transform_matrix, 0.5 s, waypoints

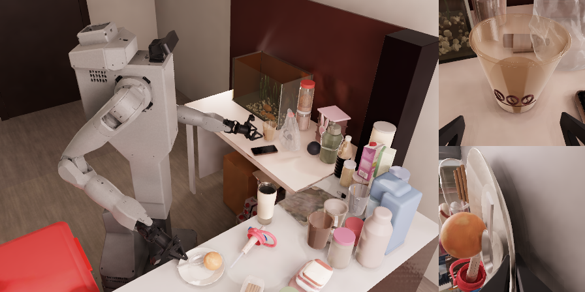R 258 -472 18, 82 -36 -44, -41 17 -90, 5. L 545 509 52, 86 35 -37, 38 -92 0, 89. Camera 522 -1536 1341, -9 82 -56, 99 11 0
right matrix: -0.395 -0.408 0.823 0.258 -0.919 0.173 -0.355 -0.472 0.003 -0.897 -0.443 0.018; gripper: 0.005
left matrix: 0.344 0.383 0.858 0.545 0.145 -0.924 0.354 0.509 0.928 0.003 -0.373 0.052; gripper: 0.089

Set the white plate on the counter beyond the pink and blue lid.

right matrix: -0.394 -0.413 0.821 0.255 -0.919 0.170 -0.356 -0.471 0.007 -0.895 -0.447 0.020; gripper: 0.016
left matrix: 0.347 0.377 0.859 0.590 0.142 -0.926 0.350 0.520 0.927 0.000 -0.374 0.050; gripper: 0.090
